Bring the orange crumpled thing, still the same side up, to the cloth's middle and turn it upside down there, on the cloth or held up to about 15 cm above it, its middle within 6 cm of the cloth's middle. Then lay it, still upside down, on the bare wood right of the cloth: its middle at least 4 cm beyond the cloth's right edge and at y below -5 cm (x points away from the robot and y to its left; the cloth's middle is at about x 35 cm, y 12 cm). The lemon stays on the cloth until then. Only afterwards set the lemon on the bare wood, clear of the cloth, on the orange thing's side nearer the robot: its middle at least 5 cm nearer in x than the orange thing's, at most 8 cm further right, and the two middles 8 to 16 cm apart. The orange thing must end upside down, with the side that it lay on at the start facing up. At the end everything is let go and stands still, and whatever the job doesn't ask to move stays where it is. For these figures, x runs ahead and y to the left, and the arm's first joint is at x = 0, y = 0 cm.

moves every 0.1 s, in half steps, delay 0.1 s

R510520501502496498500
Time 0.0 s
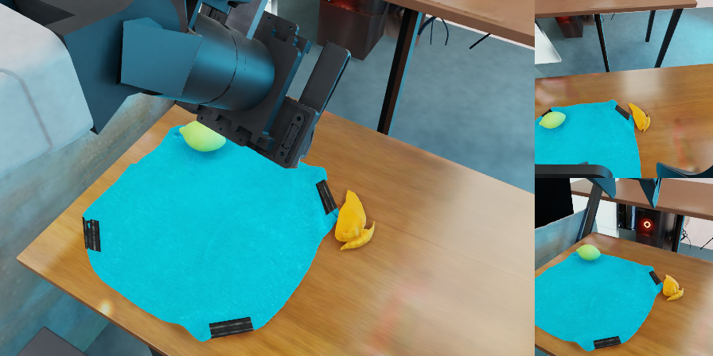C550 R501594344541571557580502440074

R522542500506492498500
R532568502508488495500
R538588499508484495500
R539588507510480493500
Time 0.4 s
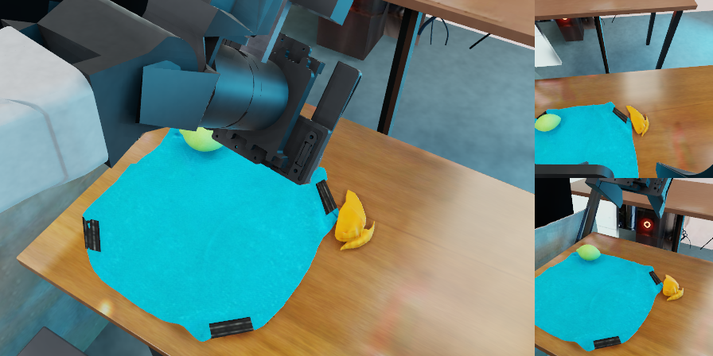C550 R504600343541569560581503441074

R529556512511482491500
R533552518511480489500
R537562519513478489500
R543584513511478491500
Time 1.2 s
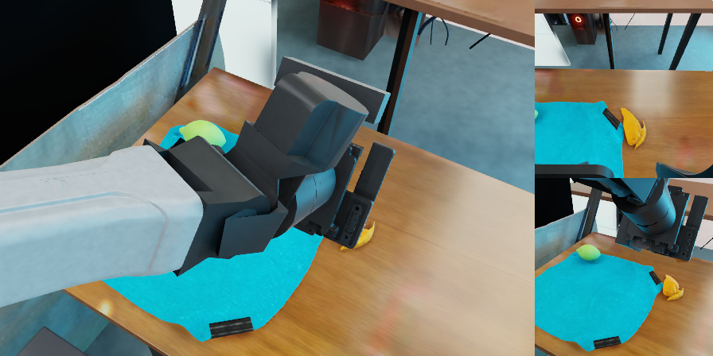C550 R515621345536561571588503453074

R524568504510482493500
R521560507510482493500
R521546511511482491500
R525550506509482491500
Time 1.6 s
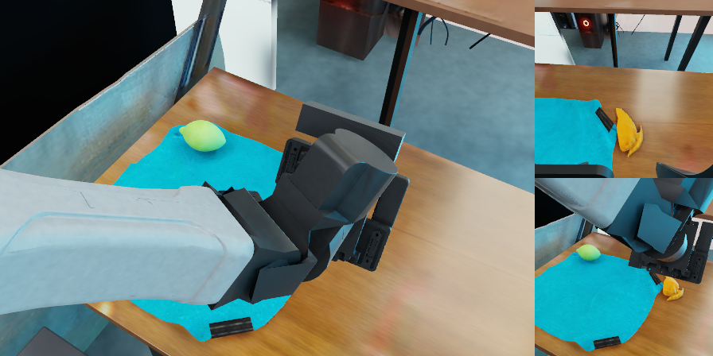C550 R521630346532555577591502460074

R512552499506486496500
R506546498504488496500
R504540500506488496500
R504538498504490498500
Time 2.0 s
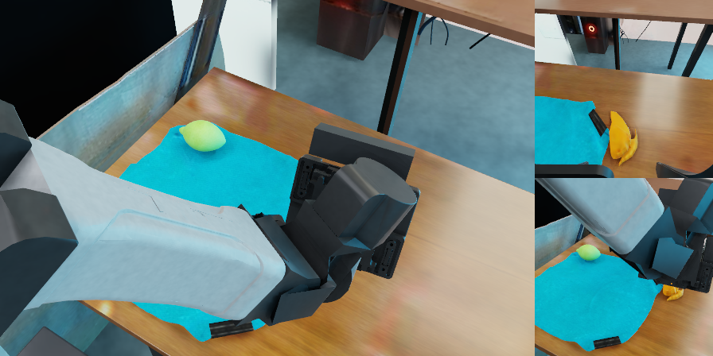C550 R524635347530552580593501464074

R502540494502492500500
R497538492500492502500
R493534492500494502500
R493536492500494502500
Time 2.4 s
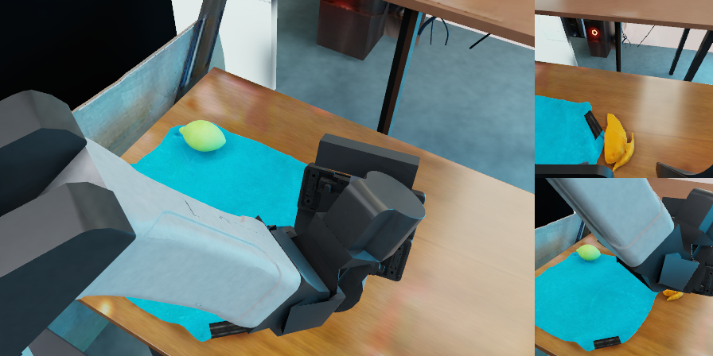C550 R526638347529550581594500466074

R493538492500494502500
R493540490498494504500
R491536489498496504500
R489530489498496504500
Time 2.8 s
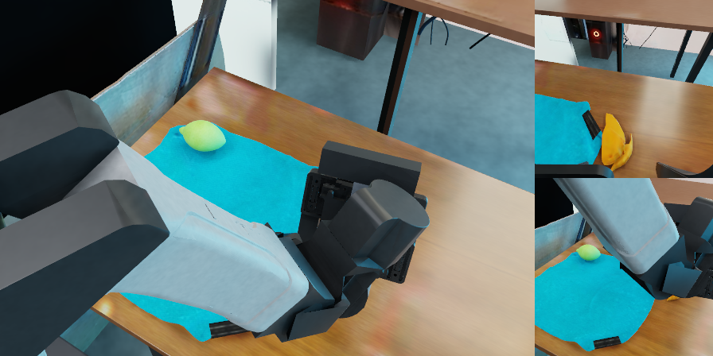C550 R527639347528549583595499468074

R487526489
R487528489496498506500
R485530487496498506500
R485530487496498506500
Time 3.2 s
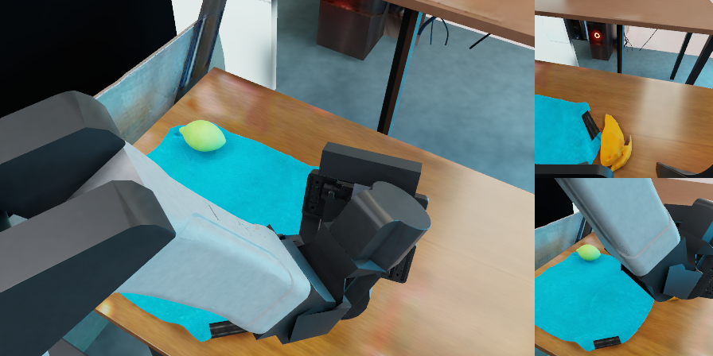C550 R527639348528548583595499468074

R485528489496498506500
R491516493
R498504498
hold
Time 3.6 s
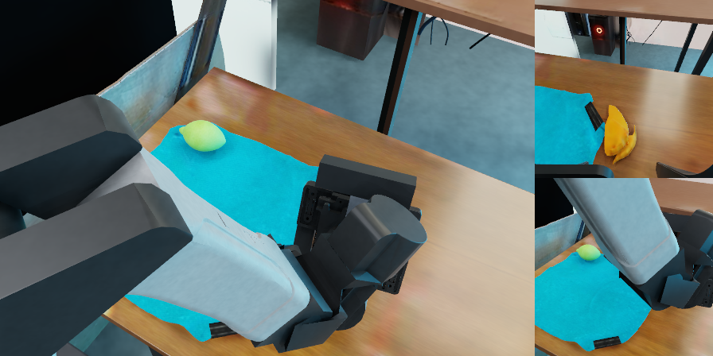C550 R525643346526550583595501469074

hold
hold
R503508512508500497500
R508516524516500495500
R511530541526500492500
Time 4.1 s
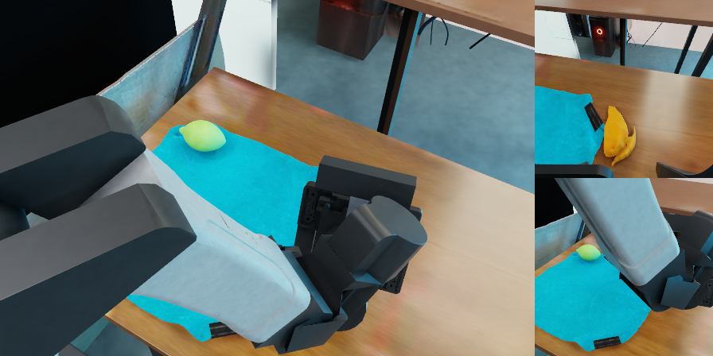C550 R526644347526548583595500470074

R512532555533498490500
R516518561539498487500
R521496563541498481500
R500500500500500500500
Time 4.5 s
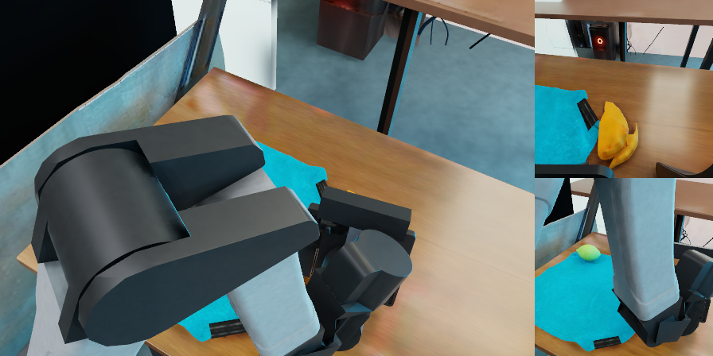C550 R527654350527541587595503469073

R500500500500500500500
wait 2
R503488508502500498500
R503476518506500498500
R506474524512500495500
R506472528515498491500
R508474529519498491500
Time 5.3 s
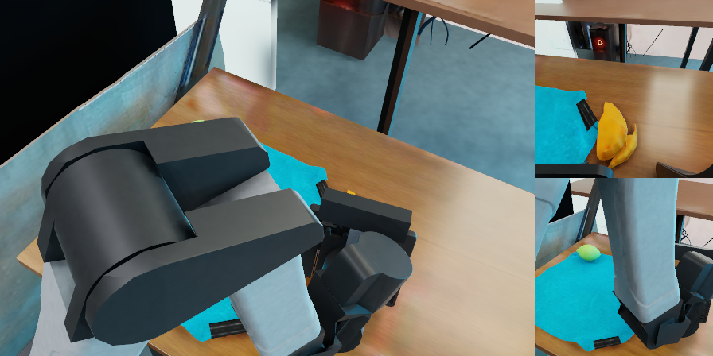C550 R528653351528538588595502469073

R502482530520498493500
R498488530520498493500
R498484528518498493500
R498482524514498495500
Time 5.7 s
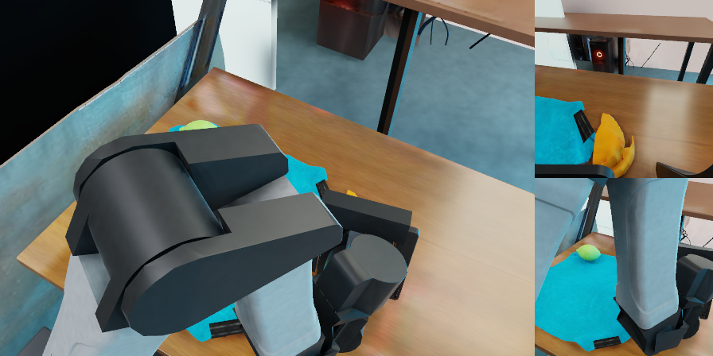C550 R529652353529532590595501469073

R497482520510498495500
R497486516508498497500
R493492515
R493496511
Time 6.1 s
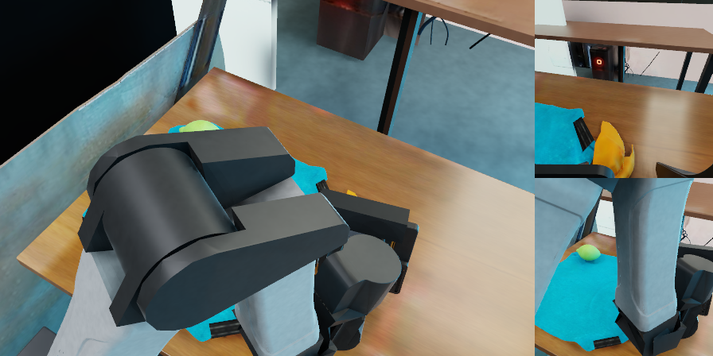C550 R530650354530527591595499469073

R493498511
R493500509
R496500506
hold
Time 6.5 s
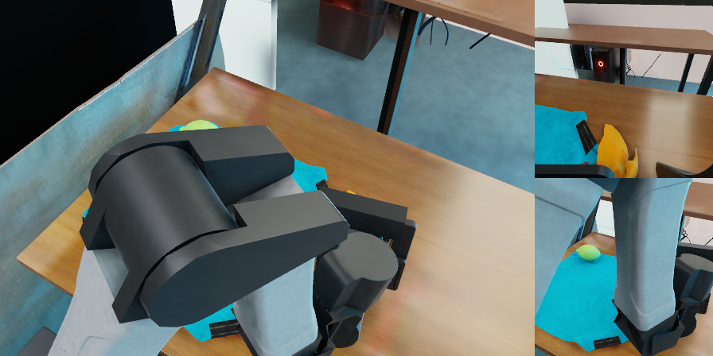C550 R529650356529526592595500470073

hold
hold
R505504508
R507510516
R510514523502500498500
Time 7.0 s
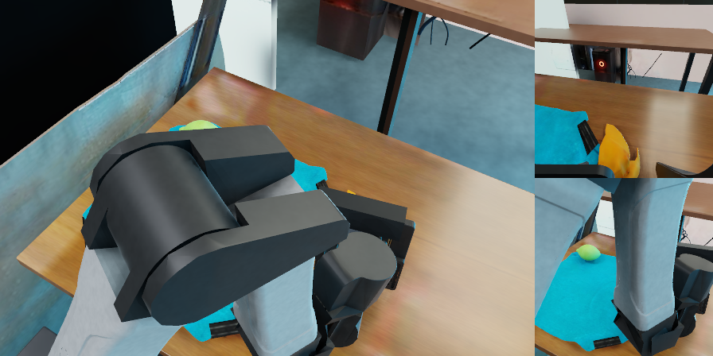C550 R528651356528527592596501471073

R514514527
R520506523504504496500
R519502517504504496500
R515502511502504498495
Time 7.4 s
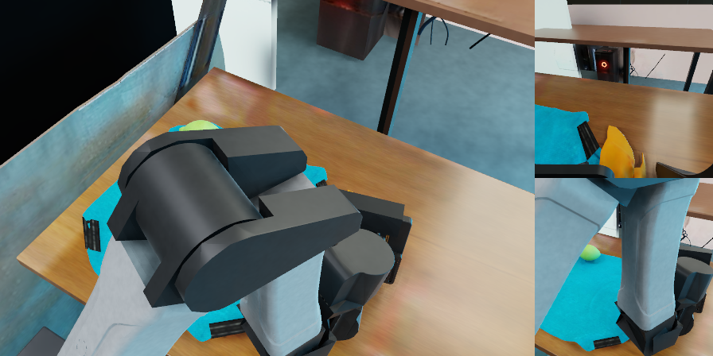C550 R529653360527525593596501472073

R510502505500504498495
R510502503498504498493
R512502501498504498493
R512502501498504498493
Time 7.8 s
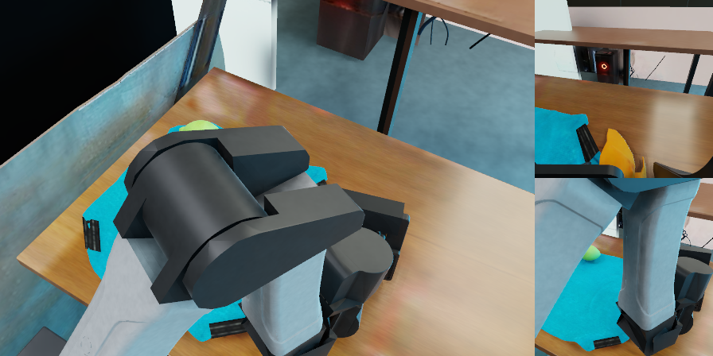C550 R529653361527524593596501472062

R512502499498504500493
R508502499498504500493
R504504498498502500493
R502506498498502502493
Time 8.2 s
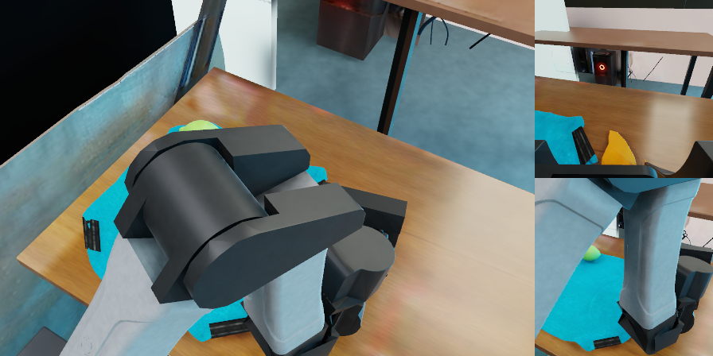C550 R530653361529524593595500470051

R500506498498500502493
R498506498498500502493
R498506498498500502495
R498506498498500502493
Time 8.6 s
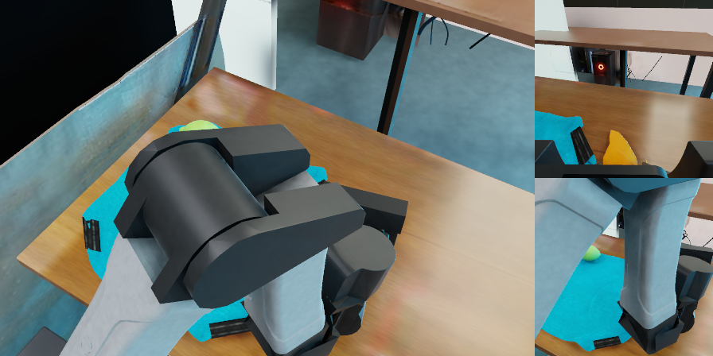C550 R531652361529524593595500470038

R496506496498500502493
R496506496498500502493
R496506496498500502493
R498506496498500502495
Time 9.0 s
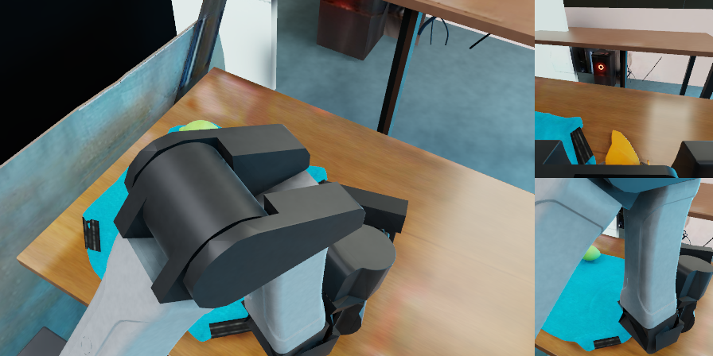C550 R531652361529524593595500470035

R498506496498500502495
R494490498498500502507
R488474499
R484452499
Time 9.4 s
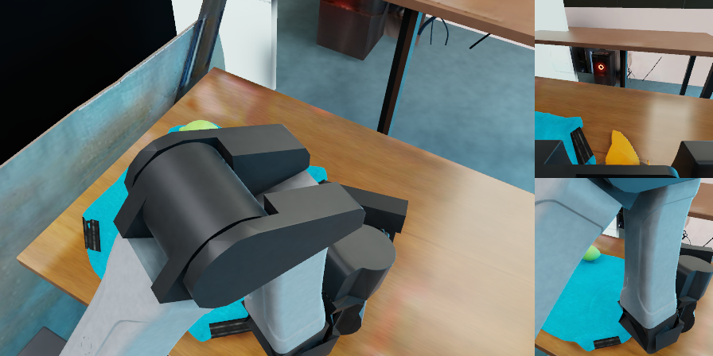C550 R531652361529524593595500470035

R478430502
R486424505
R495426508508500493500
R500448506506500494500
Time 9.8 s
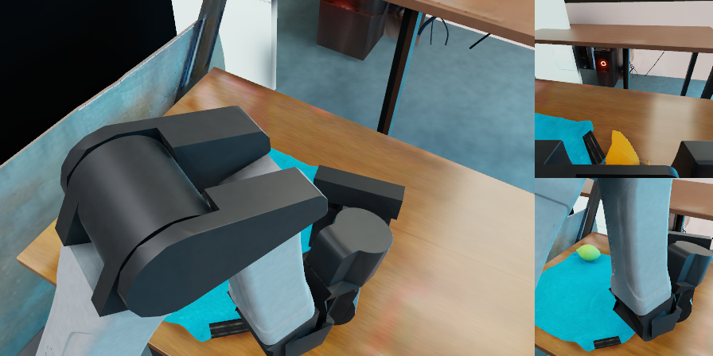C550 R527647360528527592595502470035

R498468504504500496500
R498474504506500496500
R500468506508500493500
R503464508507500491500
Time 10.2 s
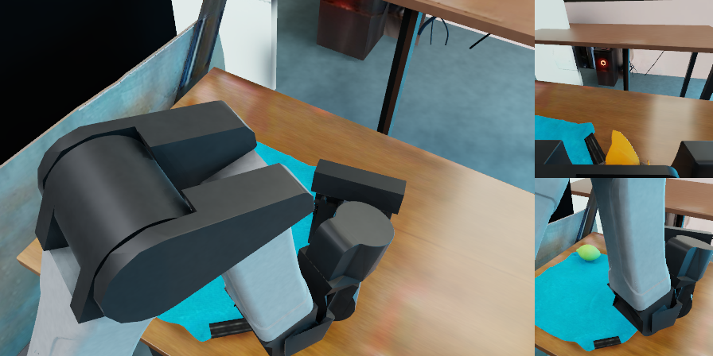C550 R527646360528529592595503470035

R505464508507500489500
R505464508507500491500
R504472506507500491500
R504482504506500494500
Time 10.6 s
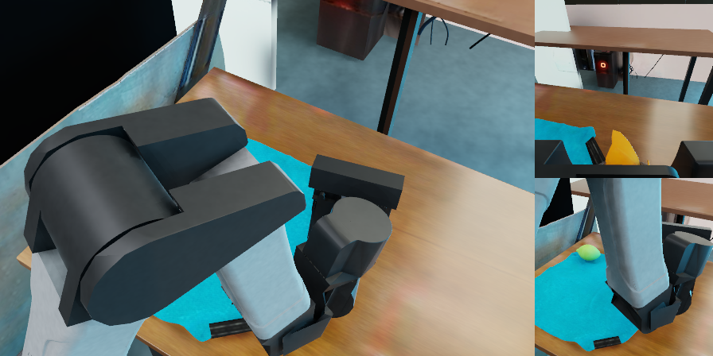C550 R527643361528527592595502470035

R502490502
R502494502
hold
hold
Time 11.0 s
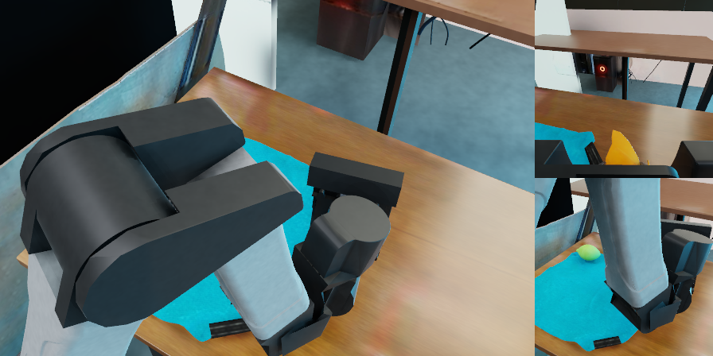C550 R527642361529525592595500470035

hold
hold
hold
R486500501500506502500
R474498504500514502500
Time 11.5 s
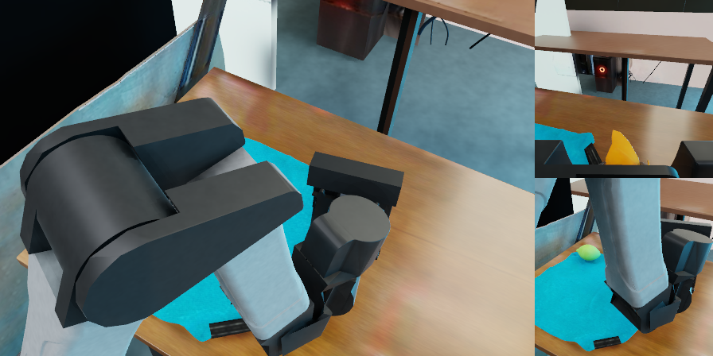C550 R527641361529524592595500470035

R452496507498528502500
R443488510500538502500
R440482508500550500500
R448480502502558500500
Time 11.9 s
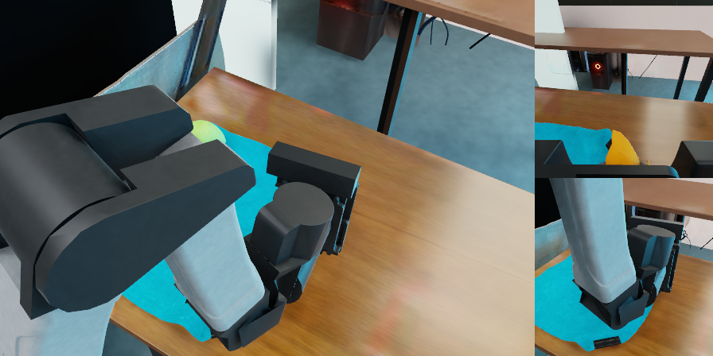C550 R514642364538528588592501460035

R456482497502566502500
R461484491502570502500
R461488485500572504500
R458496479496574504500
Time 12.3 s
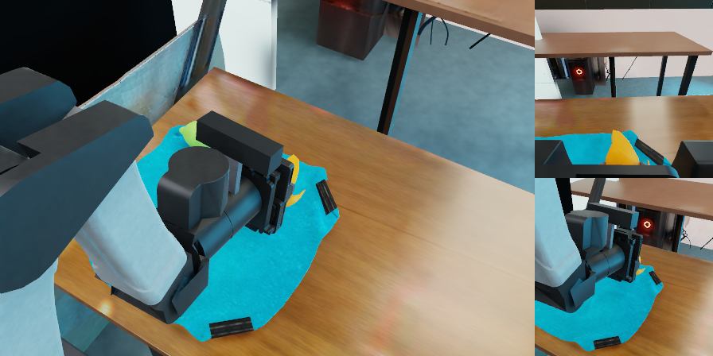C550 R502638368555525580582502443035

R458508471490574507500
R458510473488574507500
R462506475490572505500
R468504472490566503500
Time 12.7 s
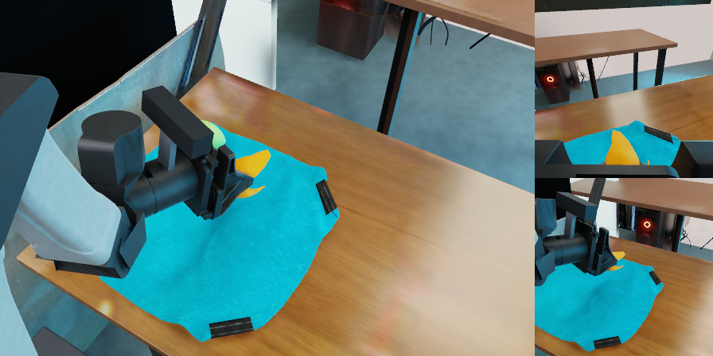C550 R491636370573527562564505423035

R481510465488554501500
R487514461486546501500
R487516463484538499500
R486514469486532499500
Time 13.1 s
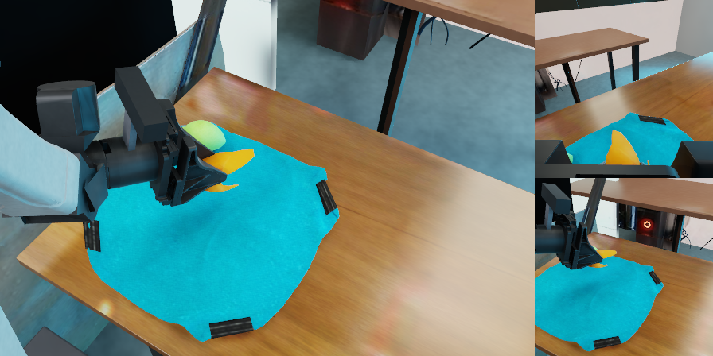C550 R485635369584529545545507411035

R488514475486524499500
R492520474484520497500
R494524474484520497500
R490522479484518497500
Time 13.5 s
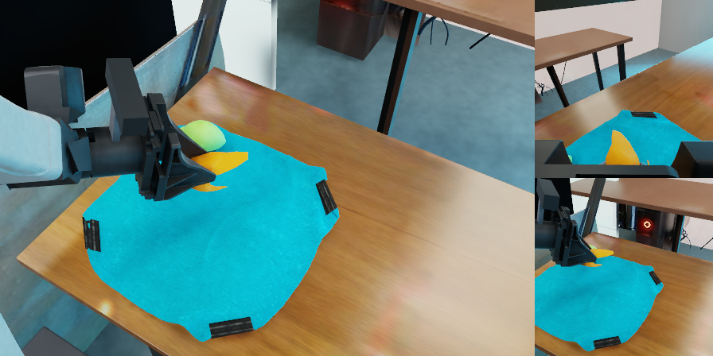C550 R482634368588531535535507406035

R491516483486514497500
R493514482488512497500
R495514480486512497500
R499514482486510497500
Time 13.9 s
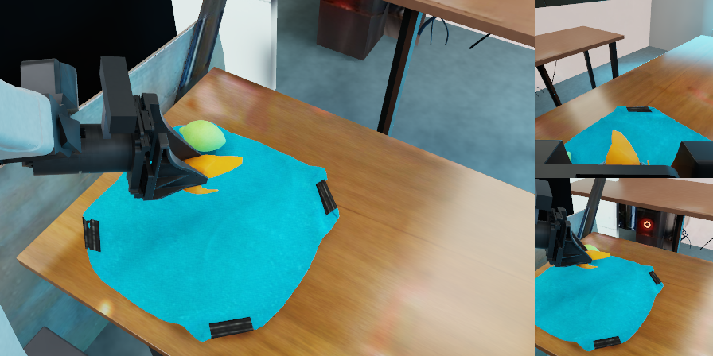C550 R480634367590532529528506404035

R501512486488506495500
R505510486490504495500
R505510488490502495500
R503512492490502495500
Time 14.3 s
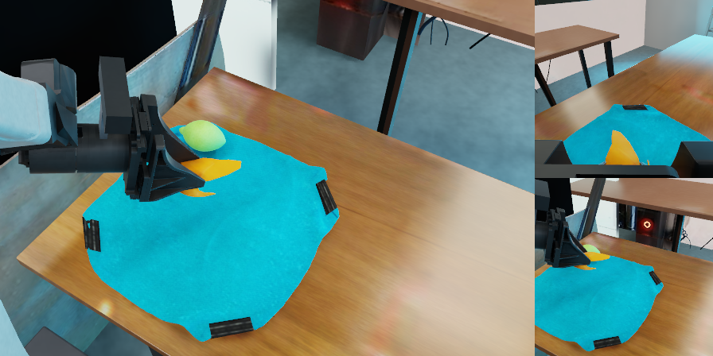C550 R480634367591532527526506404035

R503512492490502497500
R502510494490502497500
hold
R500496502
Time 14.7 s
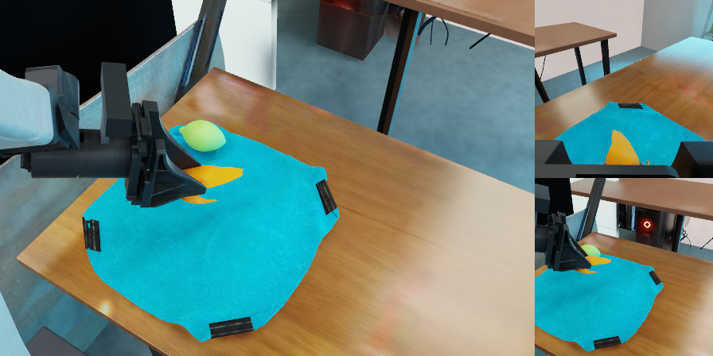C550 R480636365592532524525500403035

R500496502
hold
hold
R500502502503500508500
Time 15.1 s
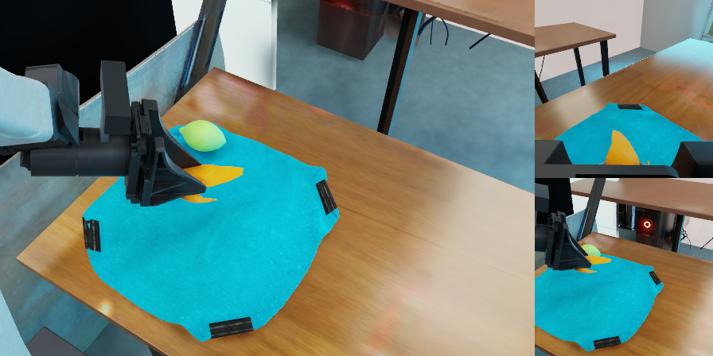C550 R480636365592532524525500403035

R500502502503502516500
R502504502502504530500
R500506504503504542500
R502506502506508552500
R502504498506508558500
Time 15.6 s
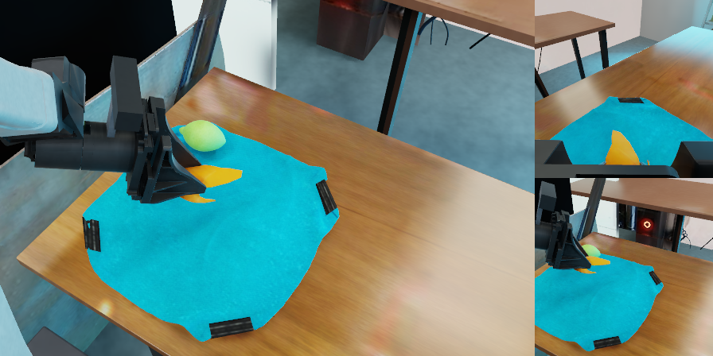C550 R481637366588543521522503403035

R494504498506508562500
R492506499507506564500
R488508499505506564500
R486508497505504566500
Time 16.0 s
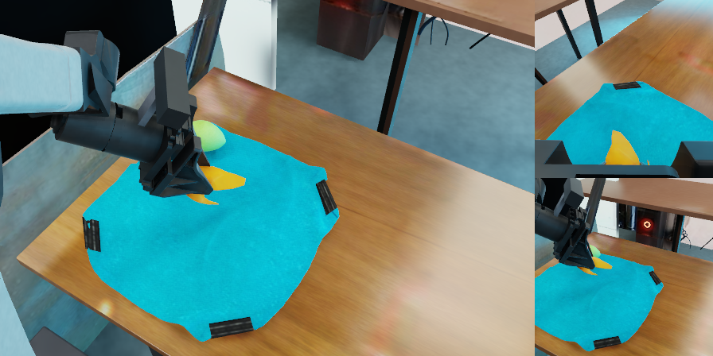C550 R482639365575564517514510402035

R484506499507504566500
R482502499507504566500
R480498501509504564500
R478496504509504564500
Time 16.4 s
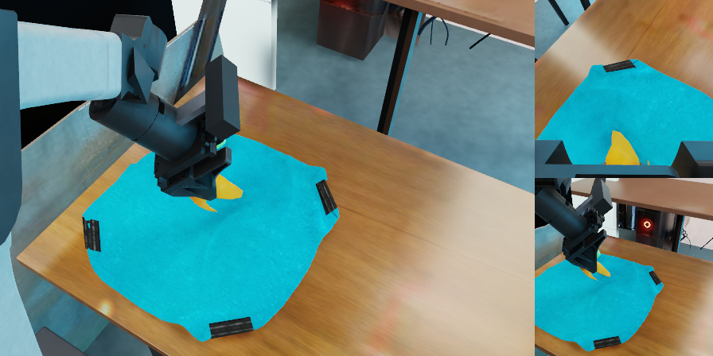C550 R483641365557581514506513401035

R478496504509502564500
R478498502507502564500
R478502502505502564500
R476510500503500564500
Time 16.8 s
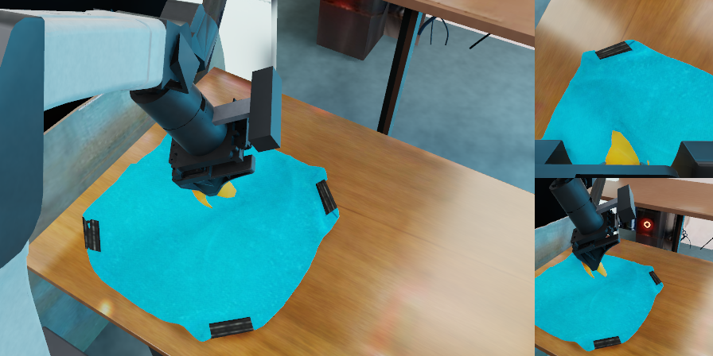C550 R482640365535592516496519402035

R474512496503500564500
R473510494503500564500
R476504496505500564500
R478500502507500564500
